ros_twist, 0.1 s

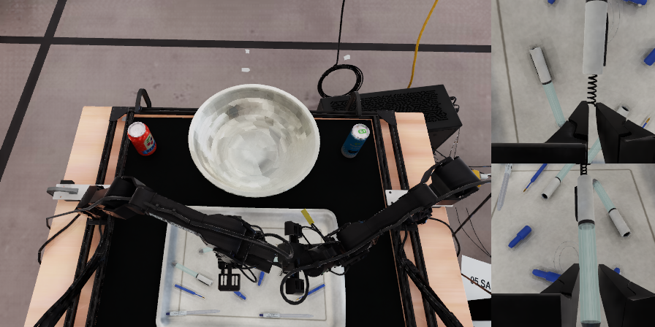R -148 -53 83, 2 78 -63, 100 -1 3, 13. L -148 55 109, 1 1 -100, -100 0 -1, 5. Camera -307 12 1024, 43 1 -90, 2 -100 0

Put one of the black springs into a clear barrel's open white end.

right_twist: {linear: {x: 0.013, y: 0.002, z: 0.007}, angular: {x: 0.03, y: 0.01, z: -0.02}}
right_gripper: {position: 0.000}
left_twist: {linear: {x: 0.000, y: -0.031, z: -0.008}, angular: {x: 0.00, y: 0.00, z: 0.00}}
left_gripper: {position: 0.000}
